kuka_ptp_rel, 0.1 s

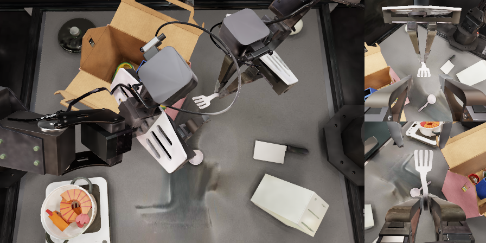R joints -27 -8 17 41 67 -74, 59 -74 249, -43 54 -73, 81 58 -5, 5. L joints -12 -1 3 40 56 -60, 18 -19 296, 39 -64 -66, -82 -56 6, 43. Camera -107 -8 698, 24 1 -97, -1 -100 -1

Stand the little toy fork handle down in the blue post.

R: PTP_REL {A1 -0.04, A2 -0.02, A3 -0.06, A4 -0.03, A5 0.09, A6 0.03}
R: GRIP(0.0)
L: PTP_REL {A1 0.26, A2 0.40, A3 -0.01, A4 0.04, A5 -0.46, A6 -0.08}
L: GRIP(43.8)
